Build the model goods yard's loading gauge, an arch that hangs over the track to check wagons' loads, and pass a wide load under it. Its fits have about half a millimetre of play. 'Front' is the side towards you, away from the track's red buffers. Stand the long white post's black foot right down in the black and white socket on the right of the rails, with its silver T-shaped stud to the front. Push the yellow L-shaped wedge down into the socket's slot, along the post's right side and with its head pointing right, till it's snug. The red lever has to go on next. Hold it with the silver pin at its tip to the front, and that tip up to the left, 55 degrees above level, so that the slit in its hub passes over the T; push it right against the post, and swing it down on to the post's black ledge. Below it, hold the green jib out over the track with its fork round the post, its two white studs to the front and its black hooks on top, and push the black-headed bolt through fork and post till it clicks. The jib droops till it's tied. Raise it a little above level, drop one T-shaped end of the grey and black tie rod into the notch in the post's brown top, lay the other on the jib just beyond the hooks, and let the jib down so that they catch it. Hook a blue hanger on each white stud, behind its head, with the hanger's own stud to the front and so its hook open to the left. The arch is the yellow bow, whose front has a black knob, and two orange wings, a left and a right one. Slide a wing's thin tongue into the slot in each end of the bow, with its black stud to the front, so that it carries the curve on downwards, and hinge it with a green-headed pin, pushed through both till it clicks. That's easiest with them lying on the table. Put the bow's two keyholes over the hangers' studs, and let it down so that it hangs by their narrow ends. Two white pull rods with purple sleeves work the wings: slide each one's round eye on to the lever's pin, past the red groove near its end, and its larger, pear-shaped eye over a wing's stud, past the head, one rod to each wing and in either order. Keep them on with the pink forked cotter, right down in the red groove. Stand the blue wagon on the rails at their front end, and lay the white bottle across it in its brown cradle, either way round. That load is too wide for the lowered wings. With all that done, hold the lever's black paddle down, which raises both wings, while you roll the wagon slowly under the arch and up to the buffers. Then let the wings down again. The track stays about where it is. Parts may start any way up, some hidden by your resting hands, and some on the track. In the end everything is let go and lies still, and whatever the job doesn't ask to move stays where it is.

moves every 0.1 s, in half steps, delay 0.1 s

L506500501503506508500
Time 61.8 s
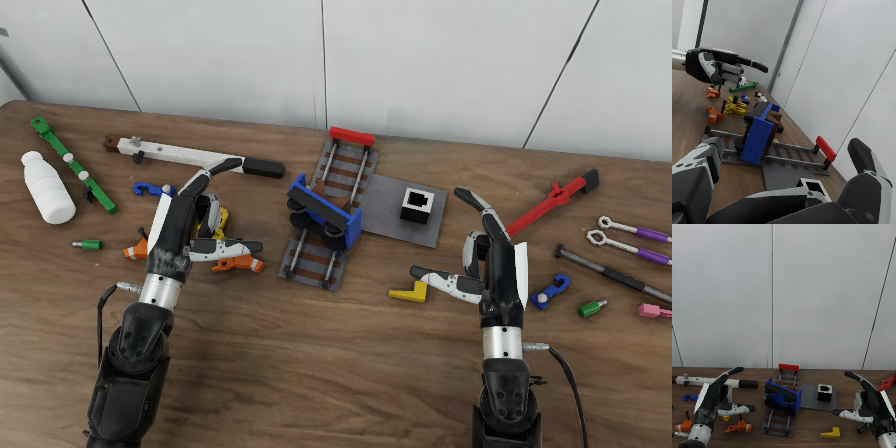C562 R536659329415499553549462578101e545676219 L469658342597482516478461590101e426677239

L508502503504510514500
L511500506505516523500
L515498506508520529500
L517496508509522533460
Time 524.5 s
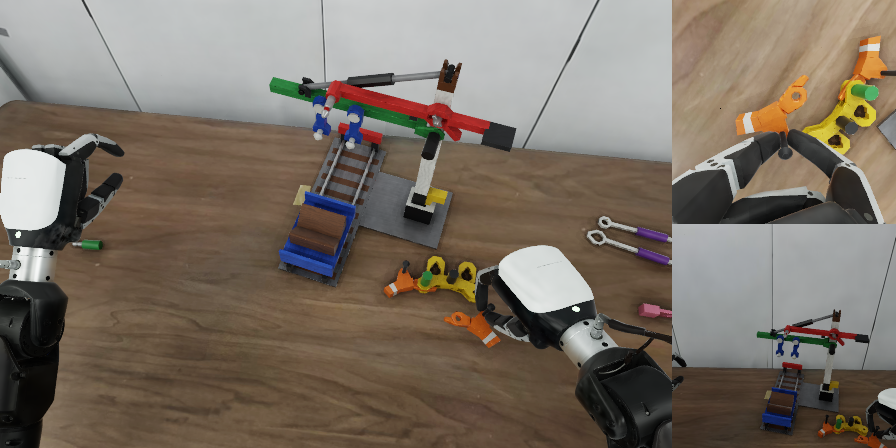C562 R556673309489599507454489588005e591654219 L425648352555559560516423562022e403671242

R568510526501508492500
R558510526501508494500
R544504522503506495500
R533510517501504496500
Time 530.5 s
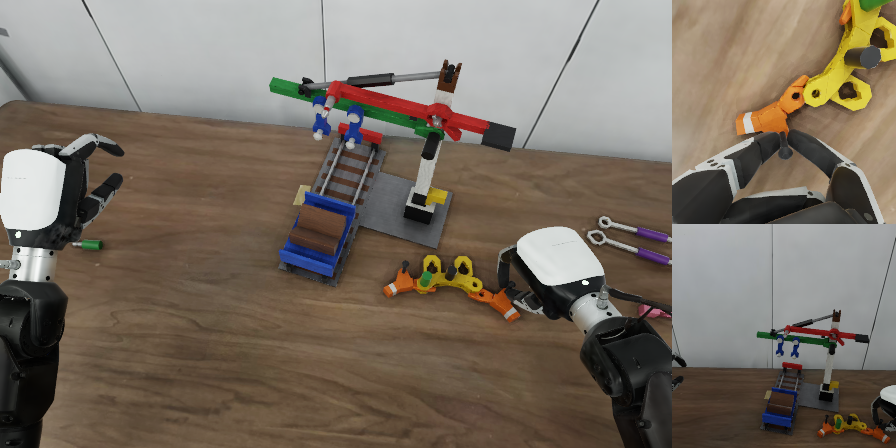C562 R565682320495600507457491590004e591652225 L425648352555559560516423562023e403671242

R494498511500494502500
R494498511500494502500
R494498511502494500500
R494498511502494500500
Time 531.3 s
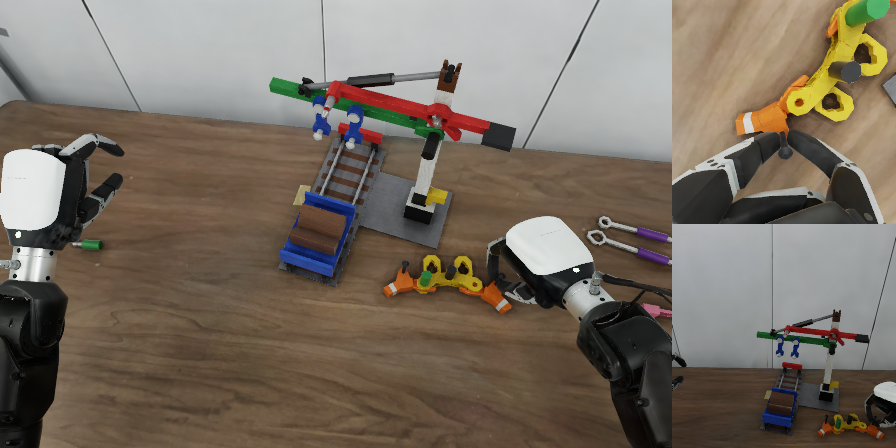C562 R561682323493600506450491586004e591649230 L425648352555559560516423562023e403671242

R503498506
R503498504
hold
hold
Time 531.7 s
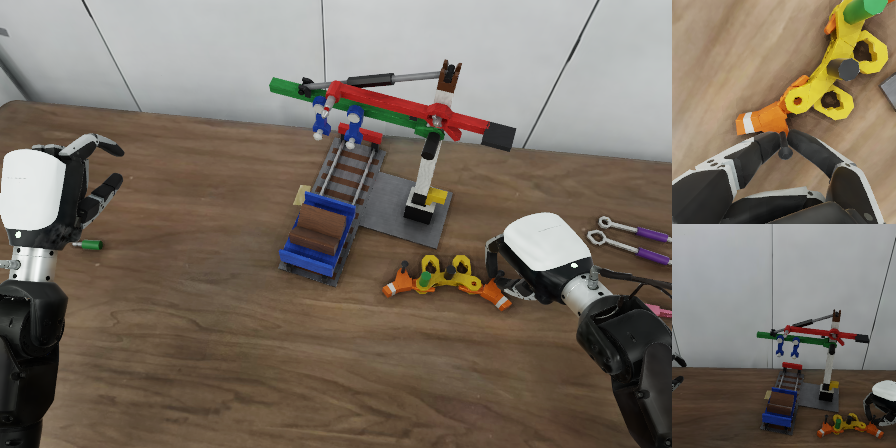C562 R561682324493600506449492586004e592648231 L425648352555559560516423562023e403671242

hold
hold
R500500502500498500500
R501500504500496500500
R501500506500494500500
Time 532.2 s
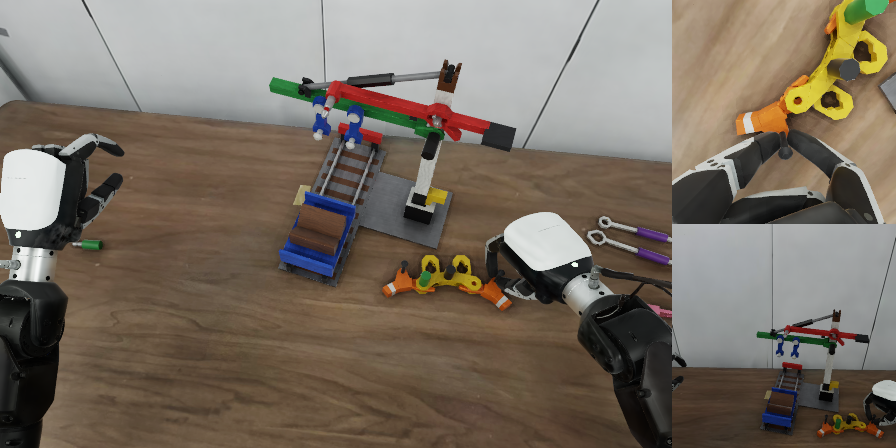C562 R561682324493600506448491585004e592648231 L425648352555559560516423562023e403671242

R501498506e514478510
R501498506500496500500e516474510
R505500505500494498500
R505500505
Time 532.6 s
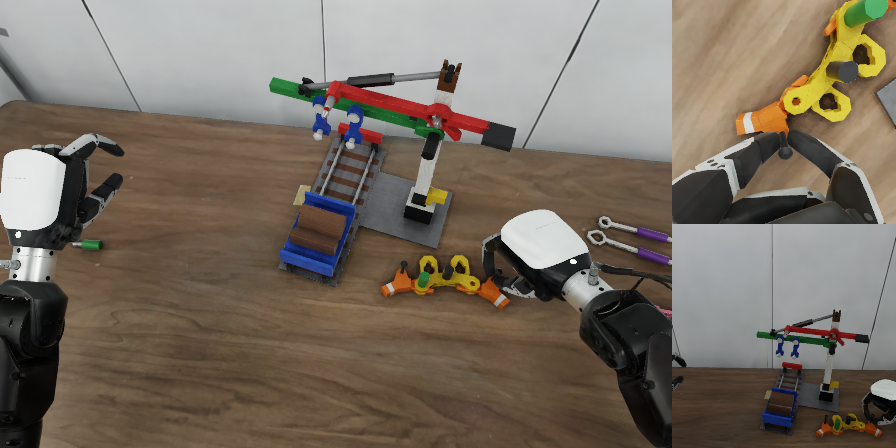C562 R561682325492600505445491583004e594645233 L425648352555559560516423562023e403671242

R503498504
hold
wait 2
R498500502500498500500
R499500504500496500500
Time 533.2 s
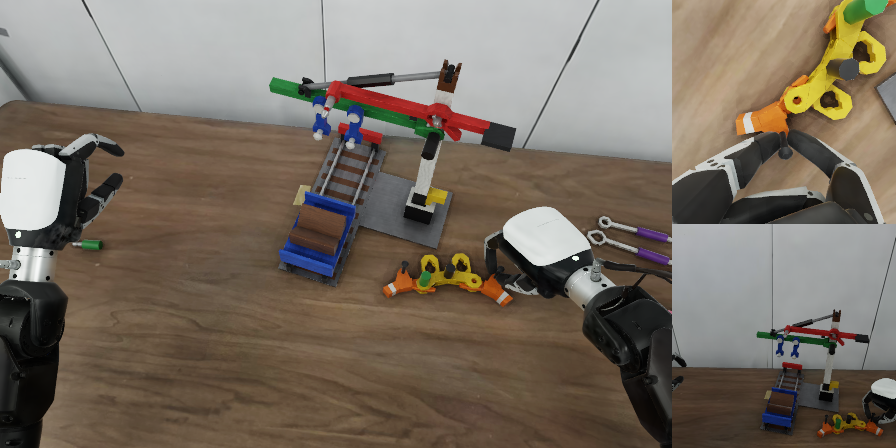C562 R561682326493600505444491582004e594644234 L425648352555559560516423562023e403671242

R501500506500494500500
R499500506500494500500e512478512
R501500506500494500500e514474512
R505500505
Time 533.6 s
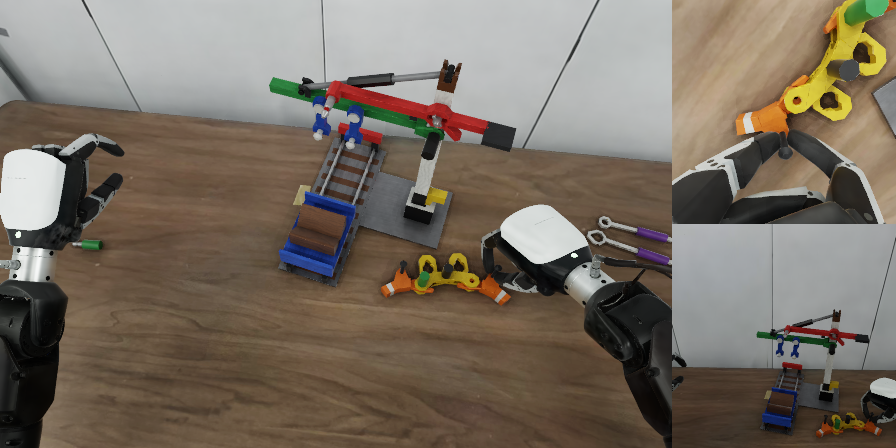C562 R560682327491600505440491580004e595642235 L425648352555559560516423562023e403671242

R507500505
hold
hold
hold
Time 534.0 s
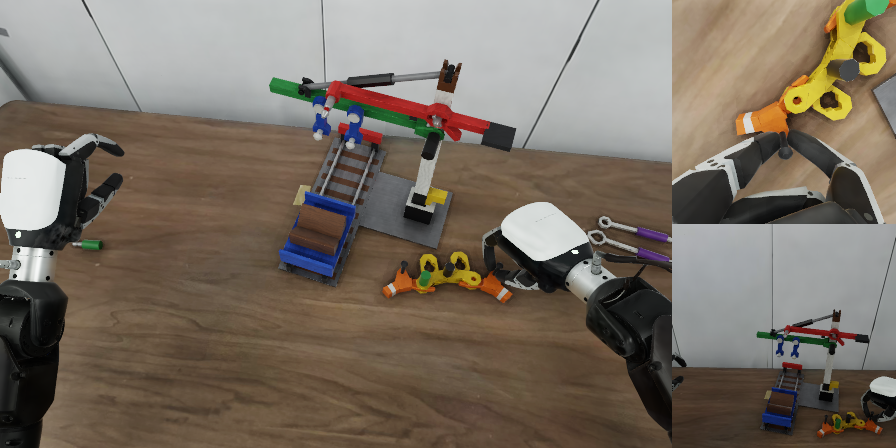C562 R561682327492600505440491580004e595640237 L425648352555559560516423562023e403671242

R500500500500498500500
R498498502500496500500
R501498504500496500500
R501498506502494500500e510476513
R499498506e512472512
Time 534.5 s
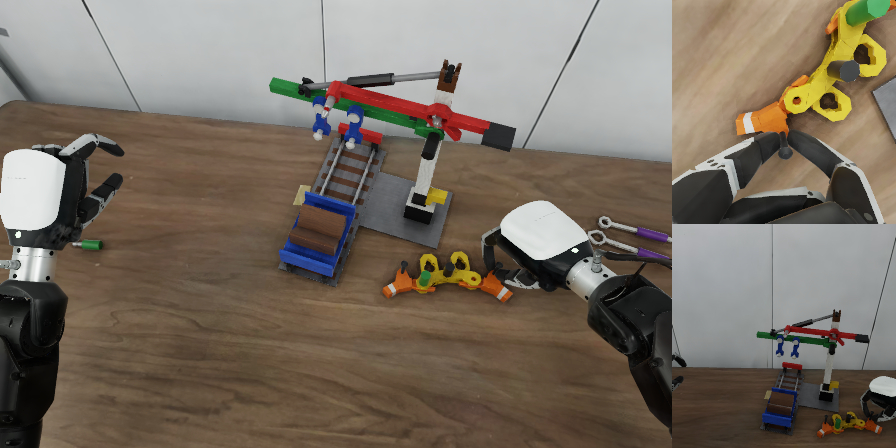C562 R560682328491599505438490578004e596638238 L425648352555559560516423562023e403671242

R505498505500496498500
R503498504
R503498504
hold
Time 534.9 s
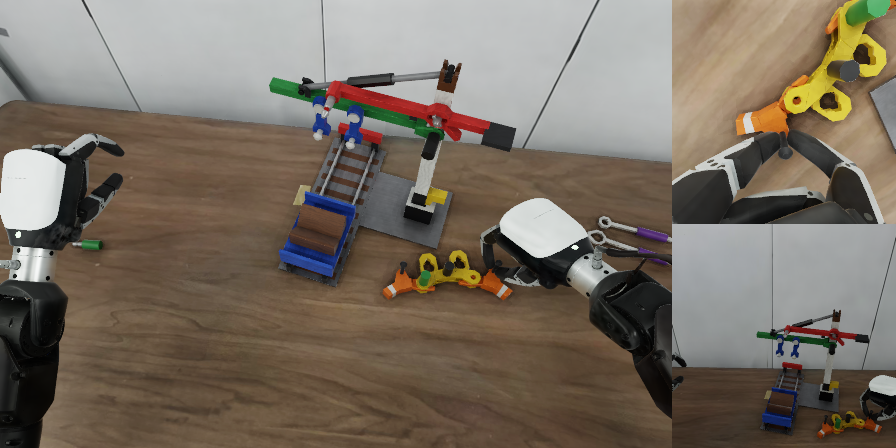C562 R561682328492600505436491577004e597636239 L425648352555559560516423562023e403671242

hold
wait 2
R500500502
R499500504500498500500
R499500504500496500500e506480511
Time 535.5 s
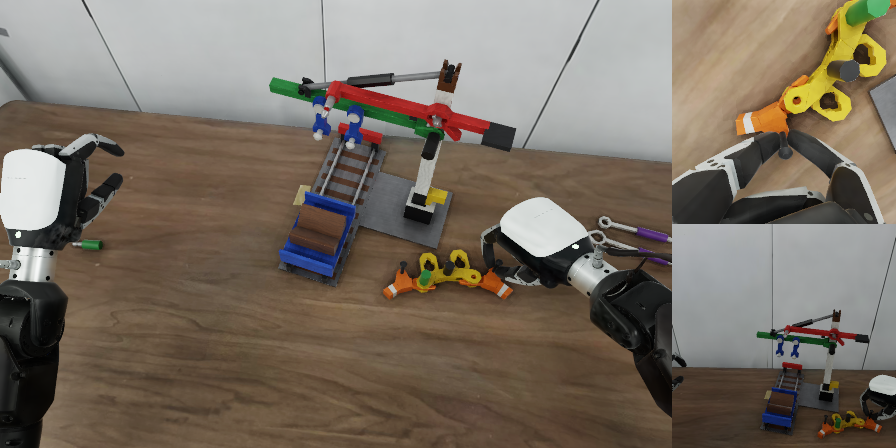C562 R561682329492600505436491576004e597635239 L425648352555559560516423562023e403671242

R499498504e508474511
R505498503
R507498503
R505498503
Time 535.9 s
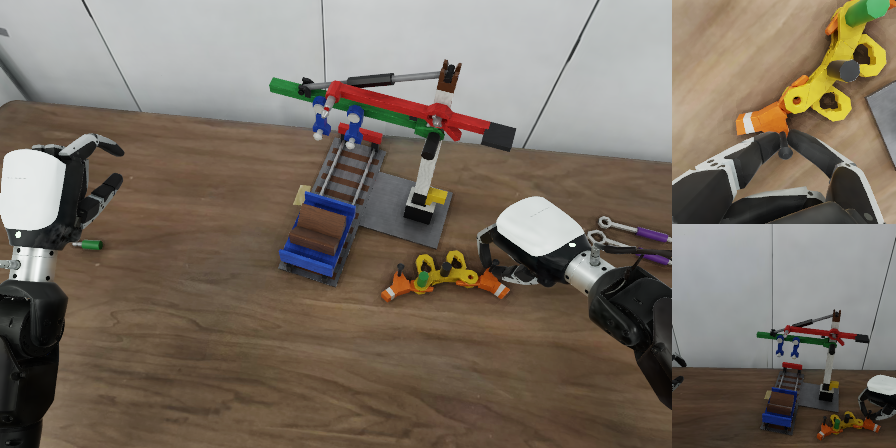C562 R560682329491600504434491575004e598633241 L425648352555559560516423562023e403671242

R504500501
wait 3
R500500502502498500500
hold
R498502502
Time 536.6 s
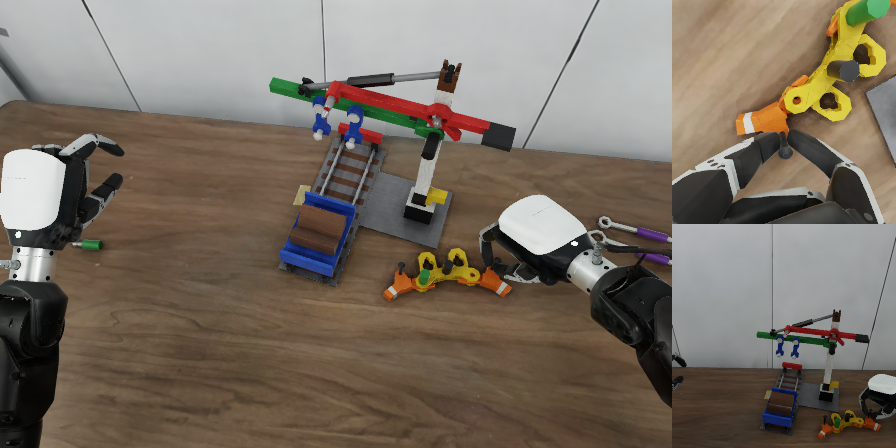C562 R561682329491599505435490575004e598632242 L425648352555559560516423562023e403671242

R496500503500496498500e502482512
R497500505e504476514
R501500506
R503500504
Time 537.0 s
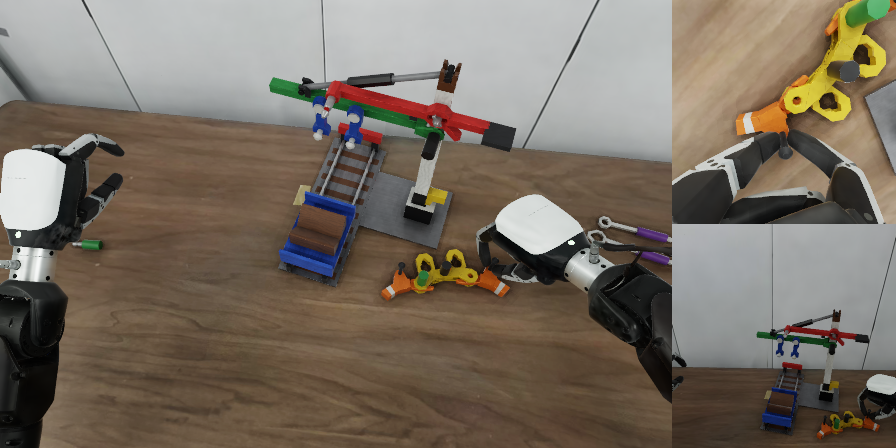C562 R560682330492600505433491573004e598630243 L425648352555559560516423562023e403671242

hold
hold
hold
hold
R500500500500498500527 L494506489497496507500
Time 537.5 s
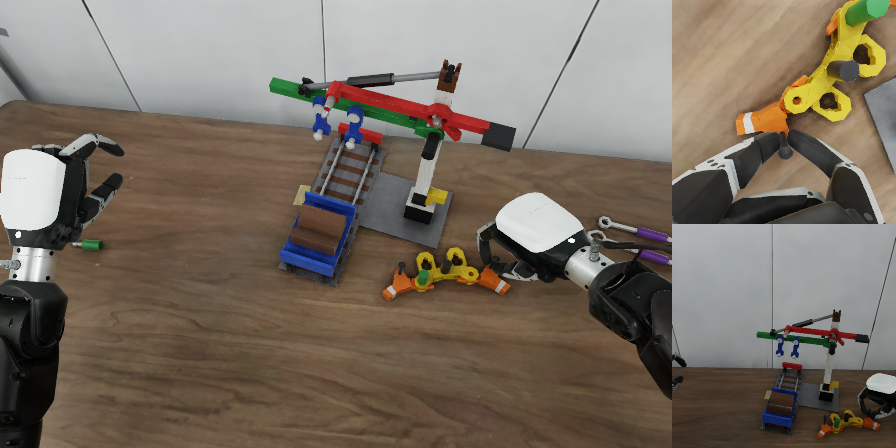C562 R560682330492600505433491573004e598629243 L425648352555559560516423562023e403671242

R498500500500498500527 L489512477492492515500
R498502500500500500515 L480518462489488524506
R497504496500500500505 L477520455488484528506
R497498496e507480505 L476522457486482530505
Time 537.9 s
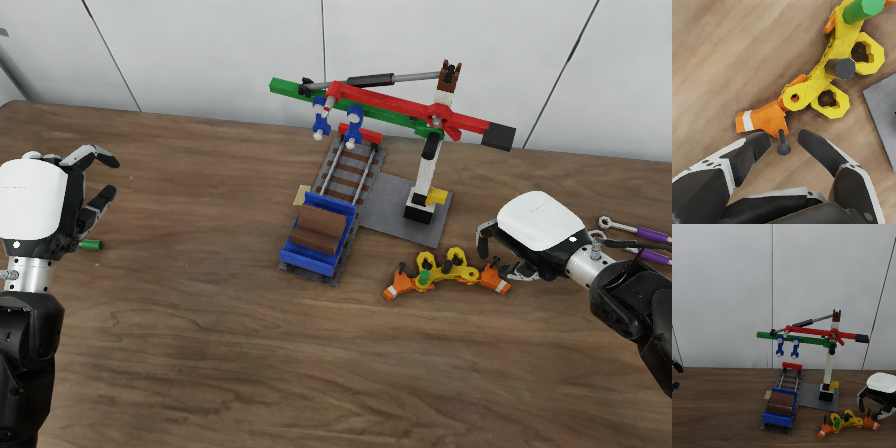C562 R560681331492600505433491574022e598628244 L421651347540570559521430568024e402672238

R495492497e509474507 L480524460486484530500
R504480497 L482522470486484530500
R502468498 L481522479484484531500e523510493
R500478498 L492512489490492518500e532512497
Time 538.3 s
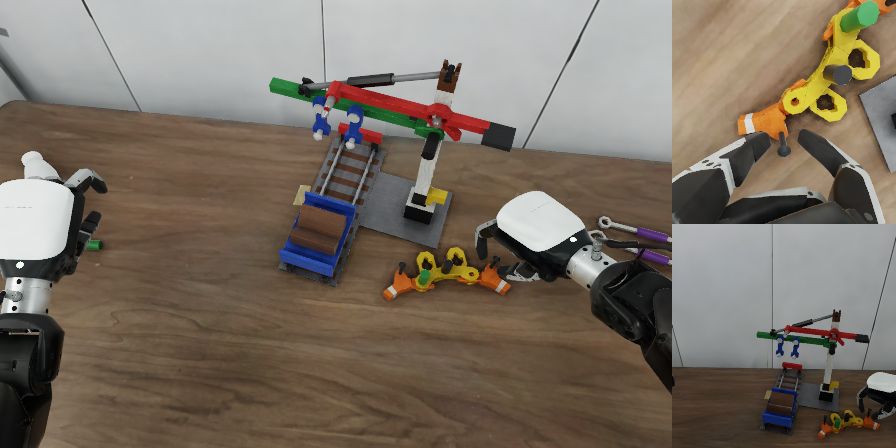C562 R560679330491599505433490573022e599626244 L417656342518581555526442577024e400673234

R502482498 L497510492494494511500
R502482498 L489512494492490517500
R504478499e508474503 L491512493492490517500
R504486499e507476505 L501506496495496509500e523506503
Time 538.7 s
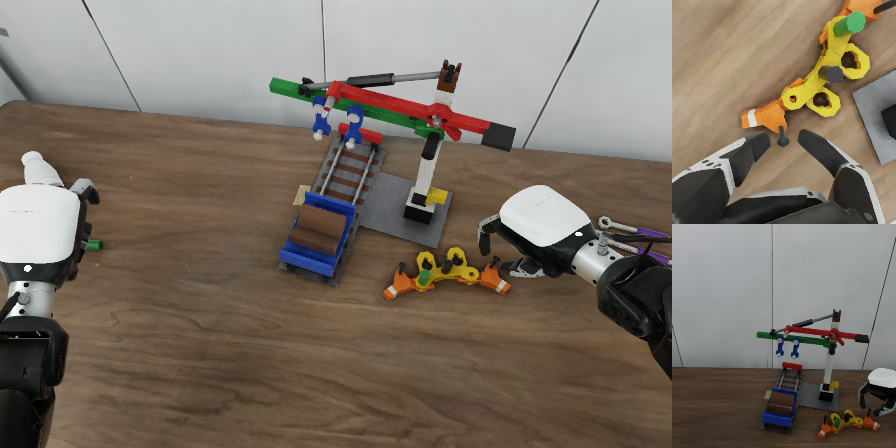C562 R560675330491599505433490573022e601623243 L413660340503586550527451583024e404674234

R504494499 L502504498497496508500e525508503
L498506498495494511500
L495508497494492511500
L495506497494494513500
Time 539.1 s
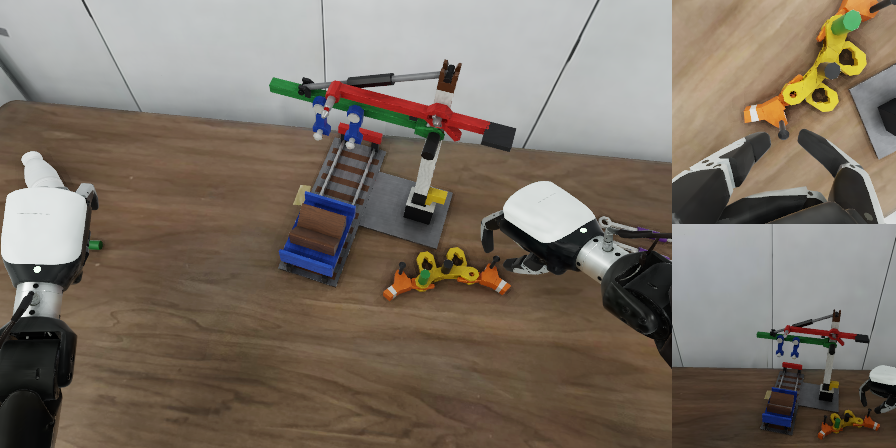C562 R560674330492600505432491573022e602620244 L411662339492588546526457586024e406675234

L502506498495496511500
L502502500499498506500
Re501490506 L504500501
Re501490506 L502498502
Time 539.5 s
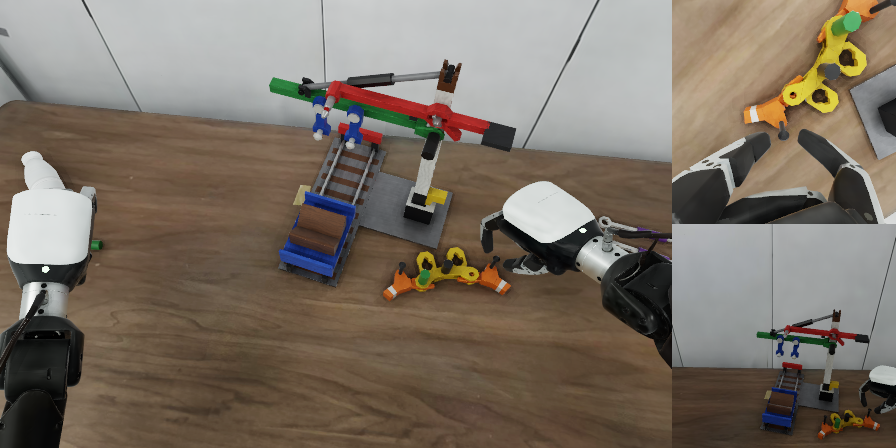C562 R560674330492600505433491573022e602620244 L411663338488589544527460588024e407675234

hold
hold
L502498502
hold
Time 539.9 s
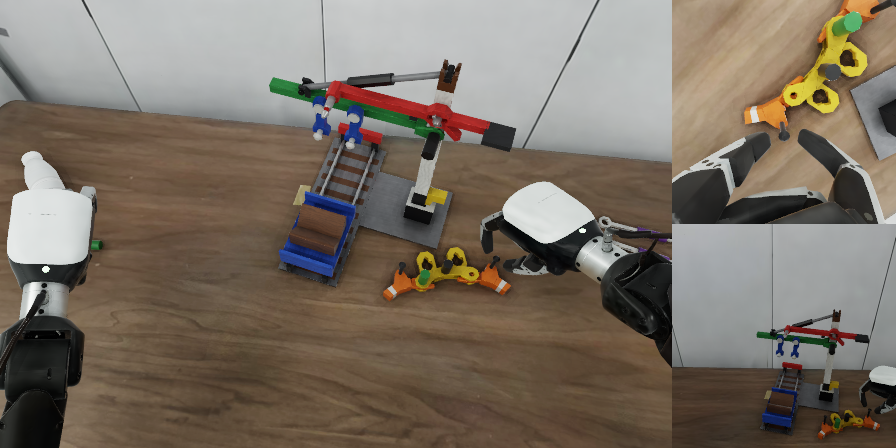C562 R560674329492600505432491573022e602619244 L411663338487589544527460588025e407675234

hold
hold
hold
L492516503495496507500
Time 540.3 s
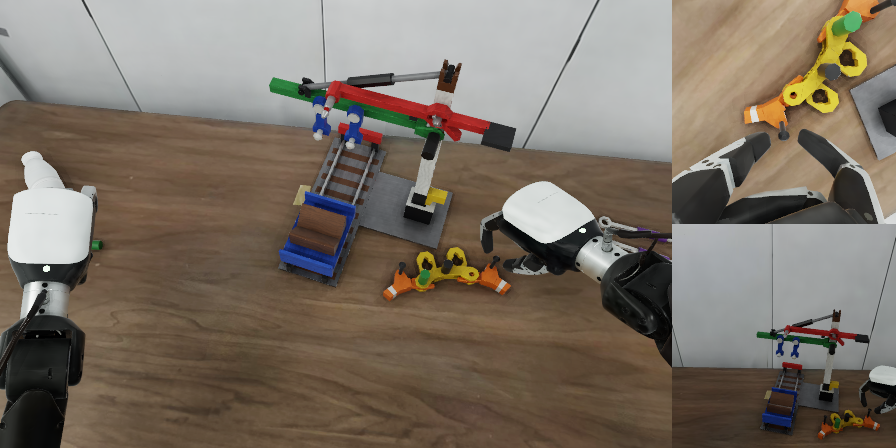C562 R560674330492600505432491573022e602619244 L411663338487589545527460588025e407675235

L487534508490490514500
L483550510482486519500
L484556512481484521500
L484550512481484525500
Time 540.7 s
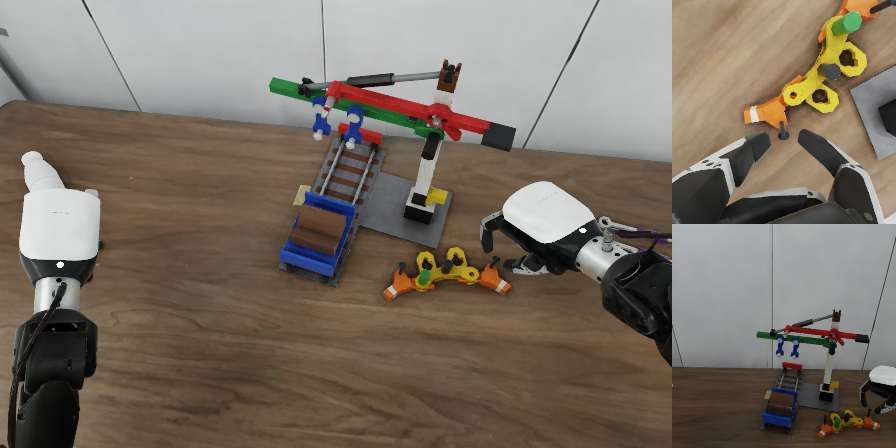C562 R560674330492600505432491573022e602619244 L407668339474589537524469592025e409675236

L487548510482484527500
L491542507484484529500e533502519
L493538507486484528500e535502519
L497532507486486526500
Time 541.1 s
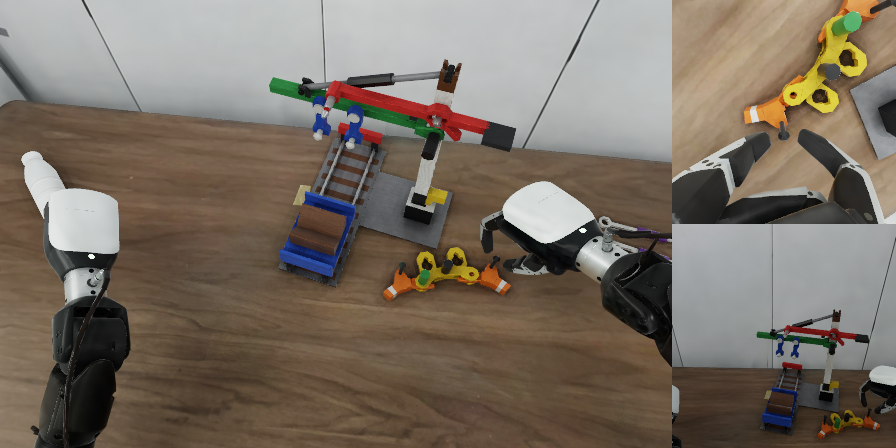C562 R560674330492600505432491573022e602619244 L403676341451584522517484597025e414675240

L497528505486488528500
L499524504491492523500
L503530504494494517500
L502534502495496511500
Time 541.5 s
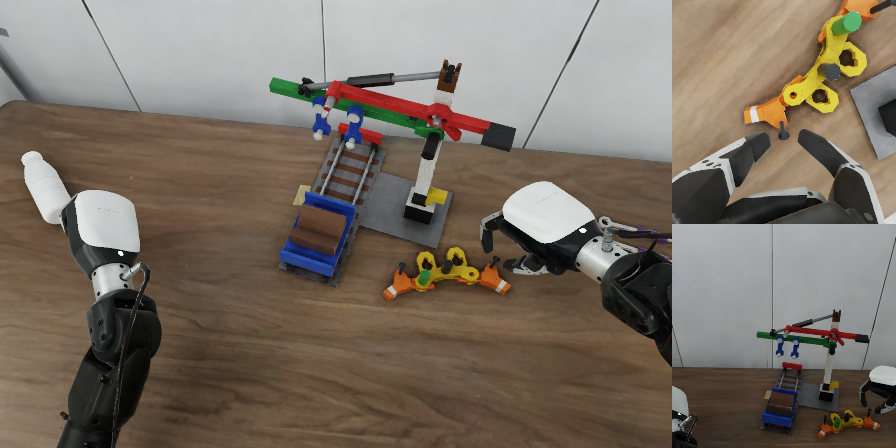C562 R560674330492600505432491573022e602619244 L402681341433574511510494599025e418675243

L502536500497498505500
L498528498
L495522497
L498518498
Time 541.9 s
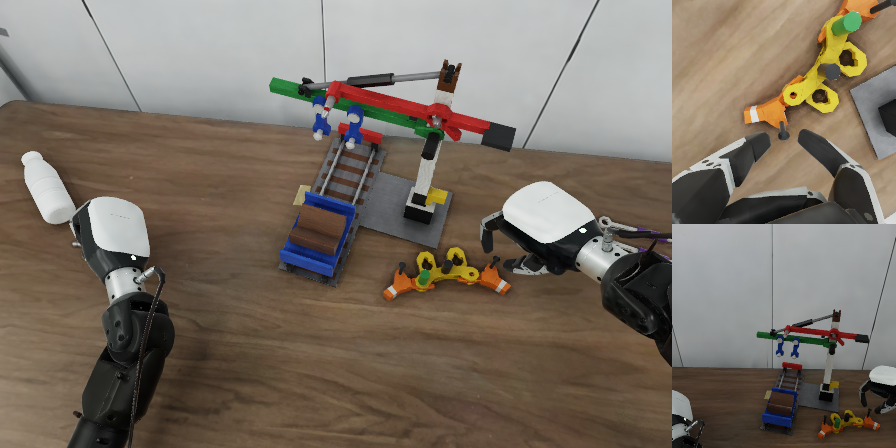C562 R560674330492600505432491573022e602619244 L402686342432572510509496599025e420675243

L498518498
L497518496
L497516496
L497512496498498500488
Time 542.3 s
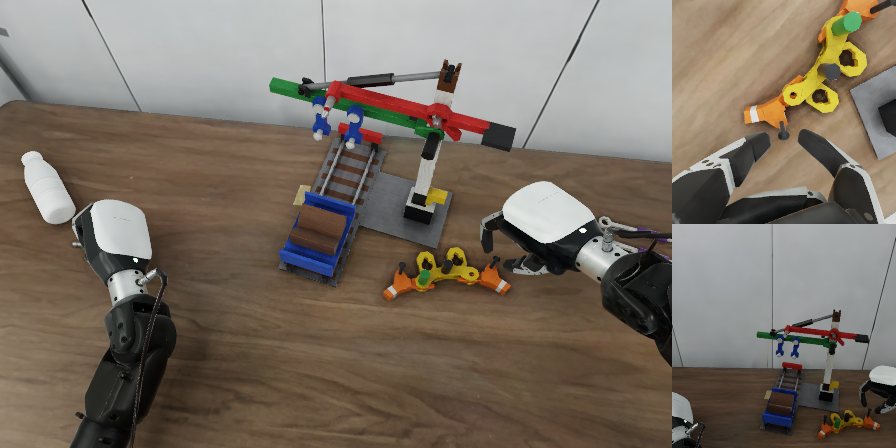C562 R560674330492600505432491573022e602619244 L402688342432572510509495599025e420675243

L499510496498500498488
L500508498498500498479
L500506498498500498485
L498506498500500498492
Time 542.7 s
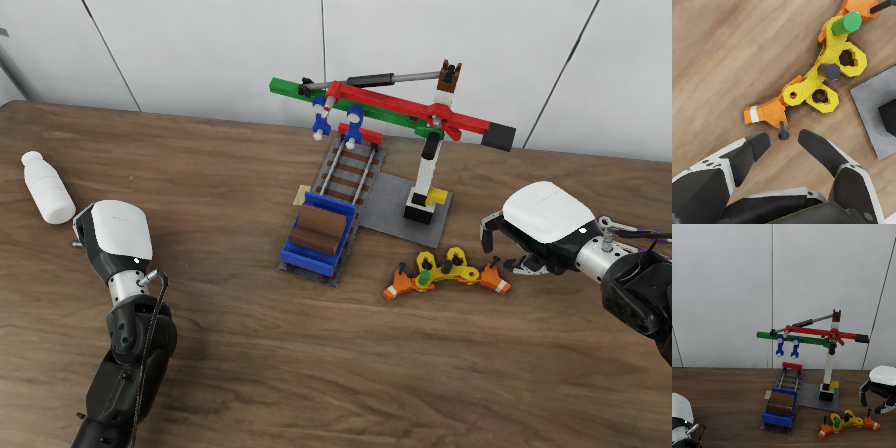C562 R560674330492600505432491573022e602619244 L402688342431572510510495599012e420675243

L500506498500500498492e511504494
L497508496498498498492e511504494
L499508496
L500494498
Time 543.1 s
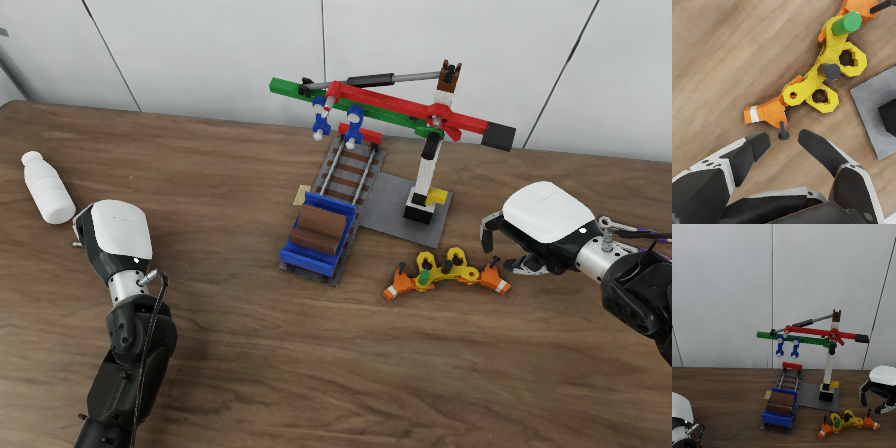C562 R560674330492600505432491573022e602619244 L402688342432572510510495599012e421676242

L498482498
L497466494
L497454490
L495444491
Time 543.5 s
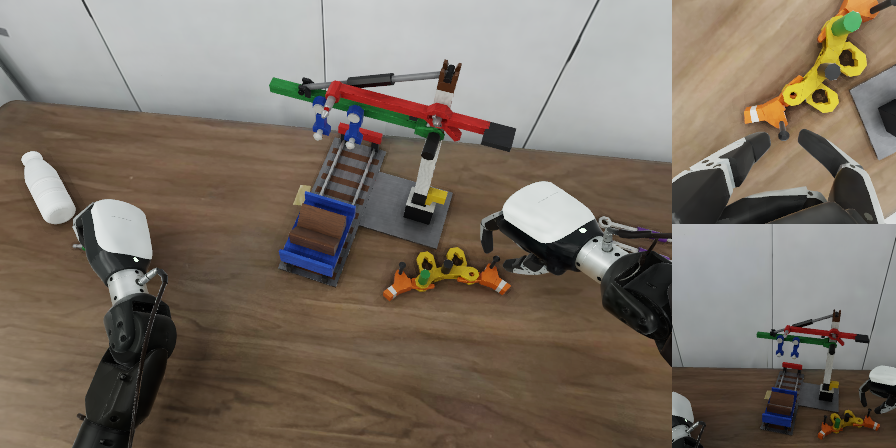C562 R560674330492600505432491573022e602619244 L403685340432573508509498600012e421676242

L492446489
L493462495e478496501
L494478499e482496503
L494486503
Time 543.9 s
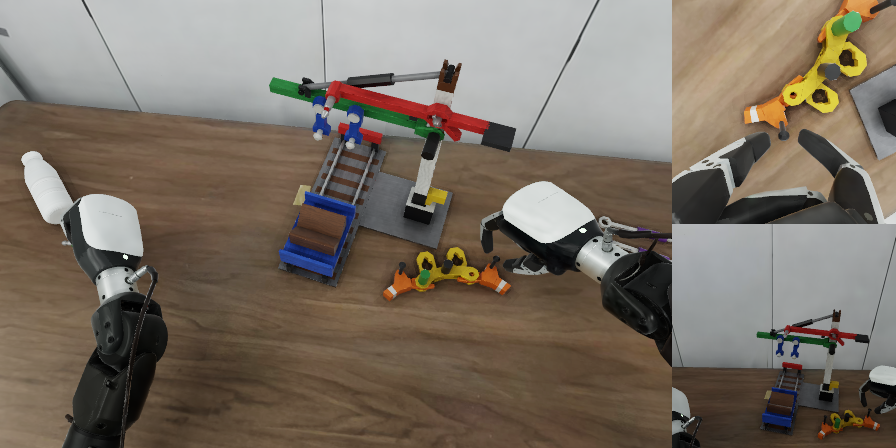C562 R560674330492600505432491573022e602619244 L402680338432573508509498600012e419675242

L495488505
L494490503
L494490503
L496492503
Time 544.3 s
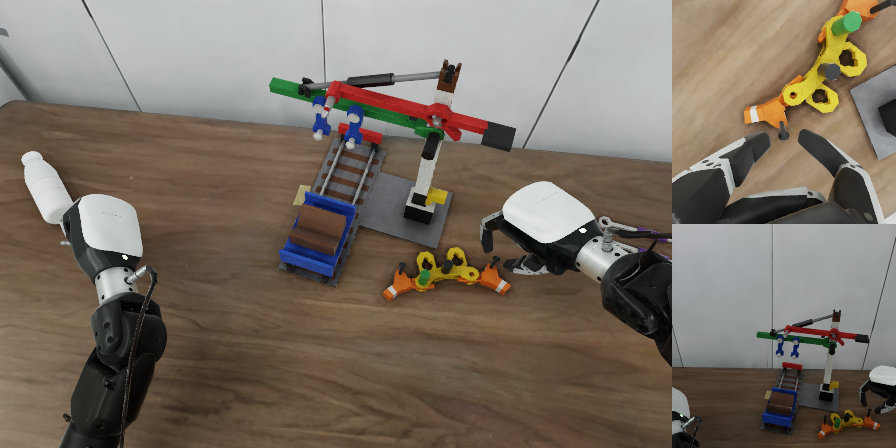C562 R560674330492600505432491573022e602619244 L402680338432573508509498600012e418675242

L498494502
L498496500
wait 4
R504492501507504505500 L503506506505508495492
R508482501513510508500 L506514511508514489492
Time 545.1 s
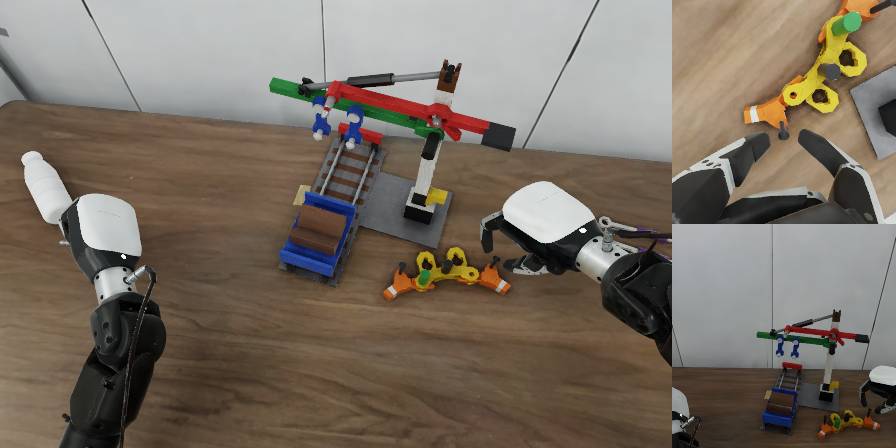C562 R560673330491599506433490573022e602619244 L402679339433573510510496599012e417675242

R516474498518516510500 L506524511510522484492
R520472495520520513500 L505528509510526482492
R520470495524520515500 L508522503508528483492
R519470493524520515500 L514516500504528483492
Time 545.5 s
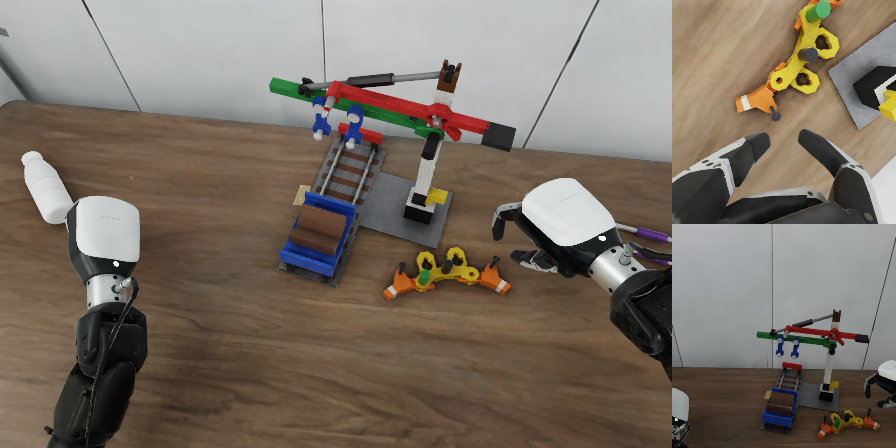C562 R563667331485597521443474578022e605620238 L405682343445579527526486596012e413675238

R519472491524522515500 L524502497498530484492e473498480
R519470491524522515500 L532486495492532485492e470494490
R519470491522522515500 L539472492488530486492
R520470495522522515500 L541462492488530488492
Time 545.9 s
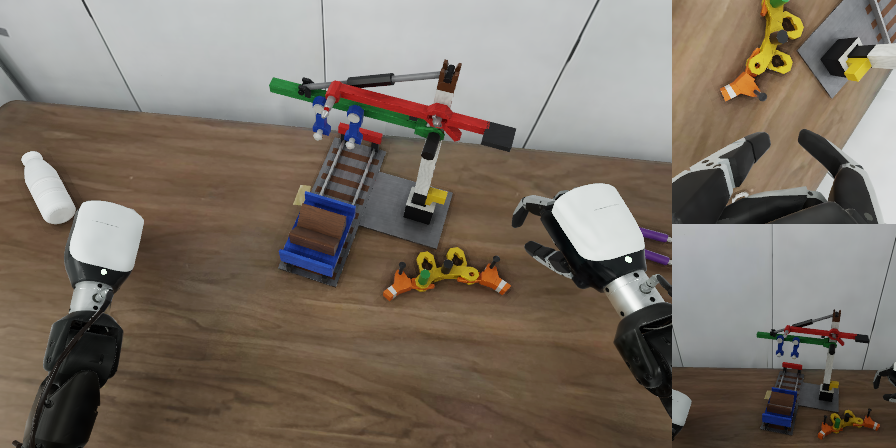C562 R567659330480589541458454579022e607624230 L412682342463587534543484589012e406674235

R522468497524522515500 L545458491486532486492
R524466499524522515500 L546454493484532488492e437460537
R520468497524522515500 L542450496486530490492e430450547
R518468497524522515500e478560473 L540448496487530492492
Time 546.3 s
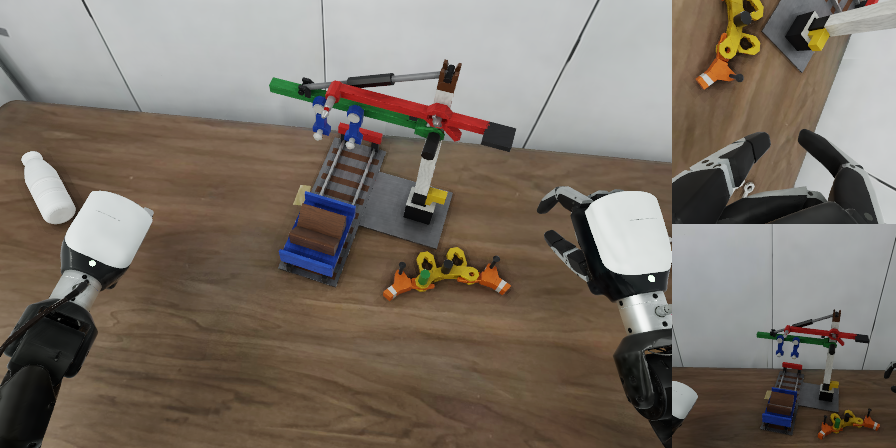C562 R572651330481578560476437574022e606629224 L422677340482594529560488579012e397669239

R514470498525520517500e470568474 L544452494484532490492
R516472498523522519500 L546452495484532490492e449440554
R516480498518520516500 L544450496484530490492e446432556
R510480499518514514500 L538450497485530492492
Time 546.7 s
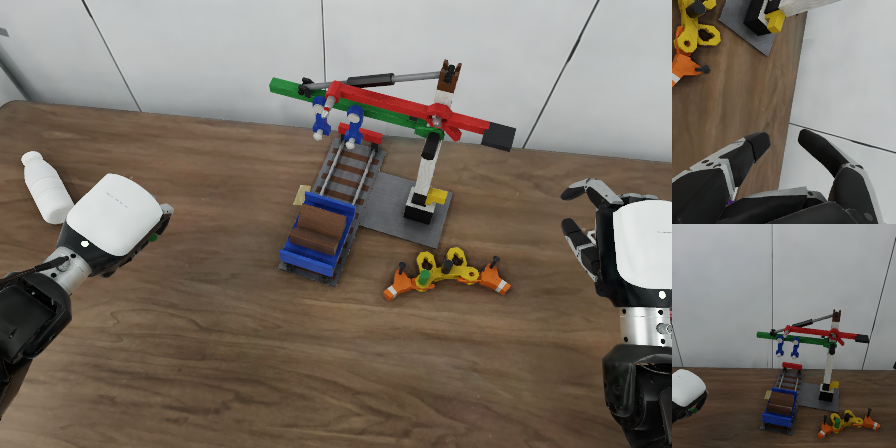C562 R576643330485563576494423563022e601641221 L435668337499598517577490563012e387659250

R506492499509508509500 L542450496483530492492
R504502497e472538490 L544452494482530490492
R502504500e474534490 L546450495482530490492e472424559
R502506498 L546450493482530490492e472416559
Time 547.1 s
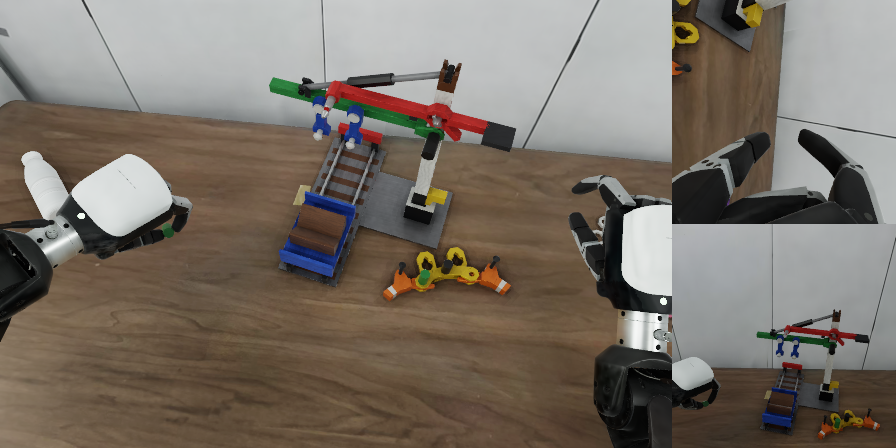C562 R577641330486559580498419559022e597647219 L444661333509600504587490549012e383650258

R500506498 L540450494483530494492
R500506500 L544450496483530492492
Re473532494 L556458496485524492492
Re467538493 L566468496485516492492e521454549
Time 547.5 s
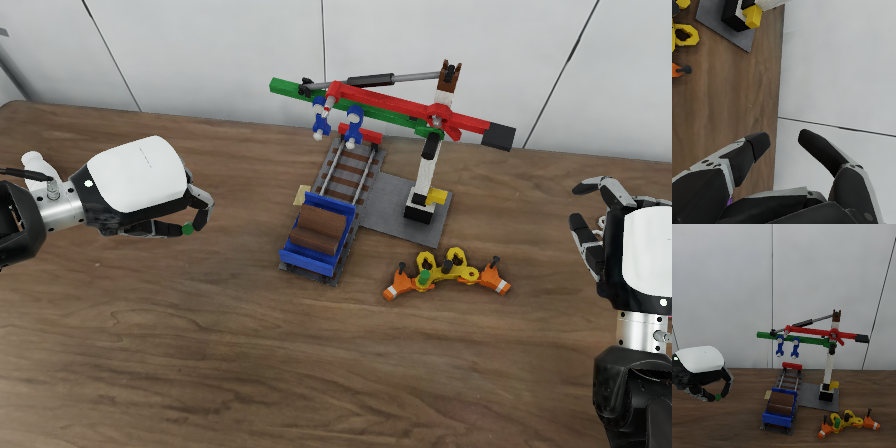C562 R577641330486559579498420560023e595650218 L453652330516598487594489532012e381638268

L550480495491510493492e507462531
R504504497 L550494499493500497492
L559502500491492495492
Re465532497 L570506492491496493492
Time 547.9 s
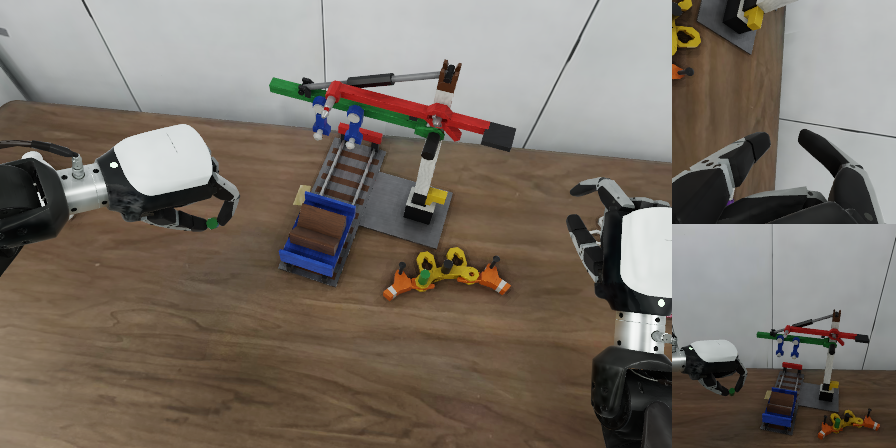C562 R577642330485559579500420560023e591654218 L463650330520596480594487531012e385633274

Re461538498 L579510487493496493492
L580512492493490495492e547518519
R504504499 L587514487493490493492e553522521
L589512485493492493492
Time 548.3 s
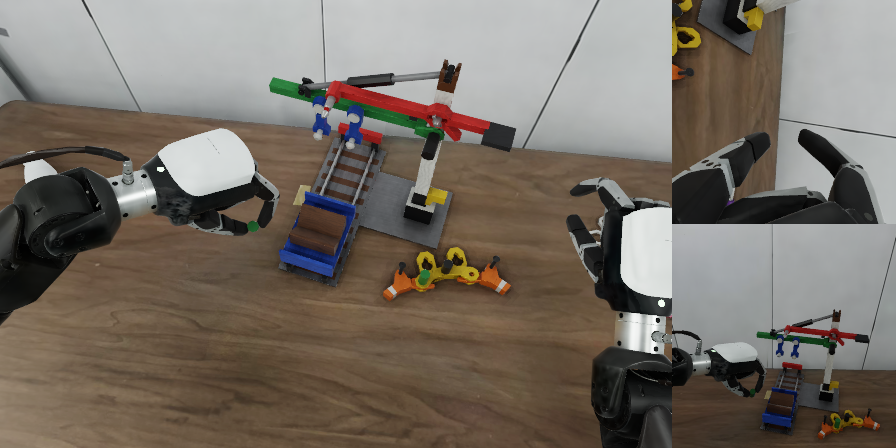C562 R577642330485559579500420560023e587658217 L477652330525594476591486540012e395638278

Re468526503 L589508485493490491492
Re462530501 L589508485493490491492
L588510483495490491492
L588510479493490491492e589548497
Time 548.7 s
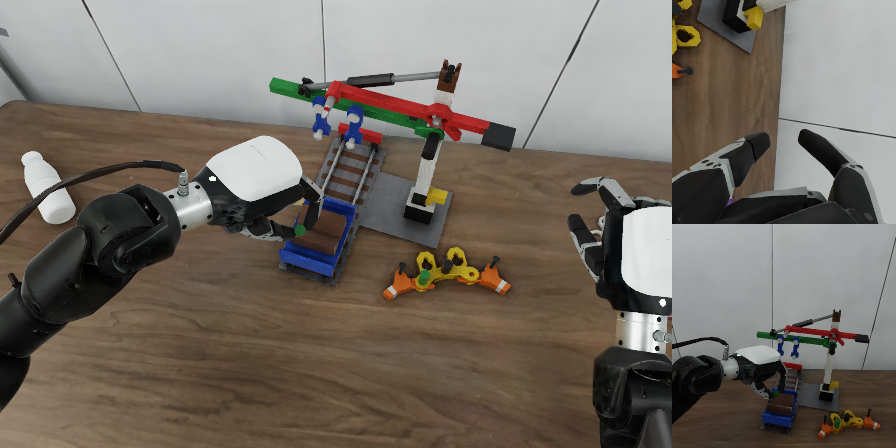C562 R577642330485559579500420560023e584660218 L492654329533591476585482550012e407643280

L590510477493490491492e598552490
Re474518504 L593510474490490487492
Re470520504 L592512477490492489492
L586514479491490491492
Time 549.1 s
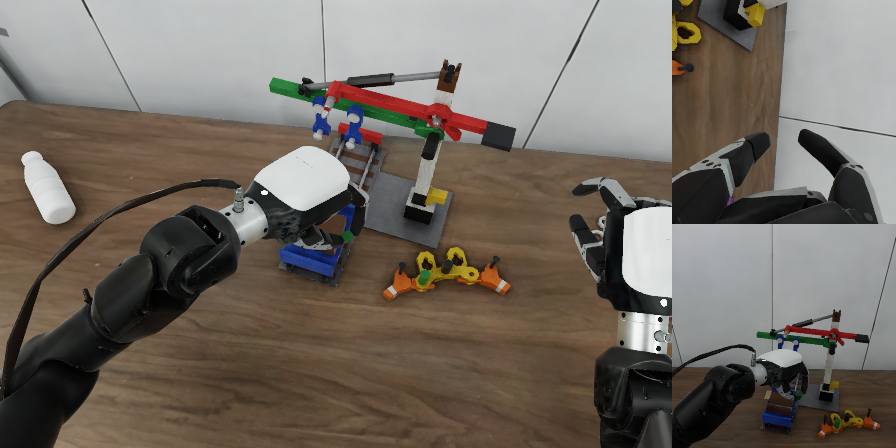C562 R577642330486559579499420560023e582662218 L506655327539589476580480557012e421650279

L587518483489492492492e603536471
L588520483484496490492e605530469
L587522485482496490492
Re480512505 L582524494481496495492
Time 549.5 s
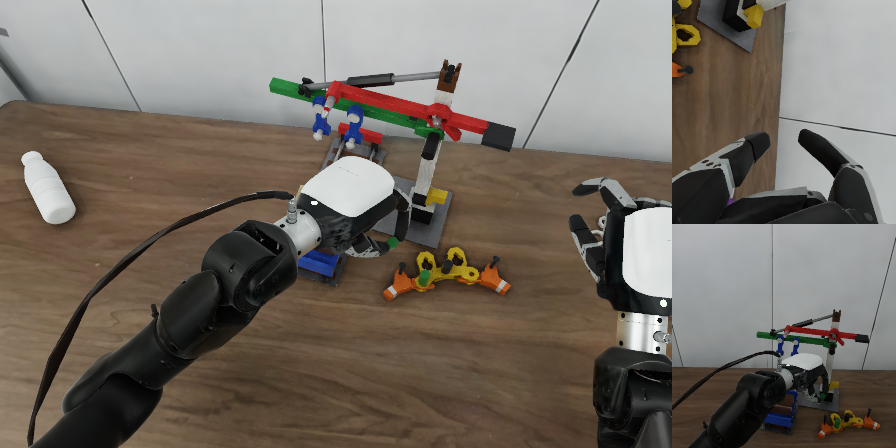C562 R577642330486559579499420560023e580663218 L522659326546584472575481564012e440654275

Re479514505 L581526500481498495492
L578522507483498494492e592492479
L579524503481500495492e596488476
L584524496477500493492
